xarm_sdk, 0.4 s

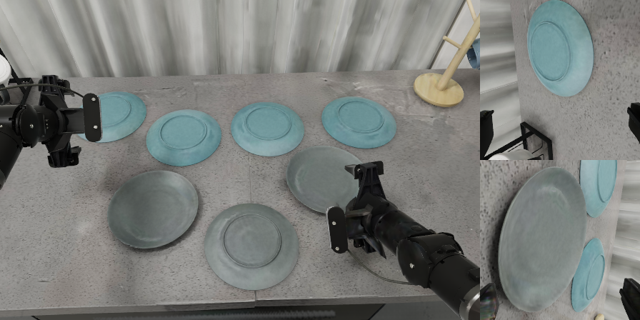R 375 -225 88, 82 15 -56, 55 10 83, 98. L 521 308 151, 73 4 -68, -68 -4 -73, 98. Camera 13 -5 657, 62 -2 -78, -3 -100 0
right.set_servo_cartesian([375.0, -224.6, 88.3, 123.9, -0.2, 100.2])
right.set_gripper_position(846)
left.set_servo_cartesian([520.8, 308.4, 150.9, -132.7, 0.3, -86.7])
left.set_gripper_position(844)

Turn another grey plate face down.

right.set_servo_cartesian([378.5, -228.4, 63.6, 124.1, -0.3, 99.8])
right.set_gripper_position(848)
left.set_servo_cartesian([520.8, 308.3, 150.8, -132.8, 0.2, -86.7])
left.set_gripper_position(849)
